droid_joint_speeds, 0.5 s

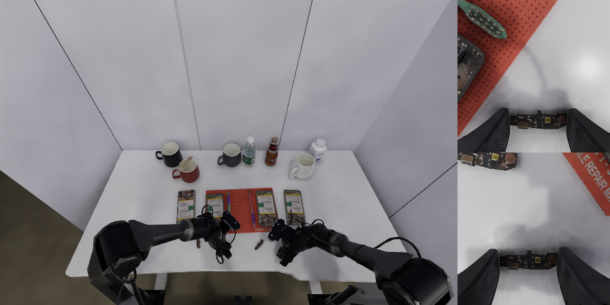R joints 28 79 -26 15 29 -41, 177 -170 14, 11 23 -97, 83 -56 -4, 46. L joints -54 98 -50 4 38 -9, 189 60 13, 9 -11 -99, -76 -65 0, 46. Camera -87 7 853, 66 3 -75, 2 -100 -2

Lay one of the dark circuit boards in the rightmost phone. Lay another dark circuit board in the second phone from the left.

[-0.14, 0.00, -0.31, -0.23, 0.29, 0.54, 0.59, 0.16, 0.01, -0.31, 0.01, 0.33, -0.33, 0.58]
